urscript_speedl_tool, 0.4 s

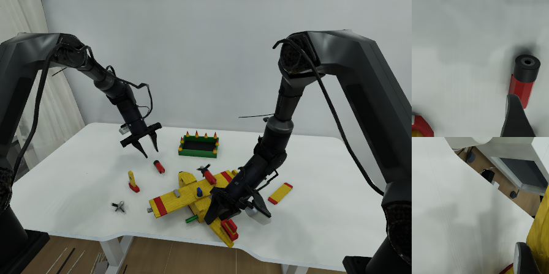R 20 468 355, -62 71 -34, -62 -71 -35, 30. L -197 443 624, 33 94 -9, 81 -23 54, 38. Camera 511, 0 52 85, 100 0 0

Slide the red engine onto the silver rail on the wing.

speedl(in_tool([0.000, 0.000, 0.000, 0.00, 0.00, 0.00]), a=5) # right
rq_move(255) # right
speedl(in_tool([0.001, -0.001, 0.000, 0.00, 0.00, 0.00]), a=5) # left
rq_move(157) # left
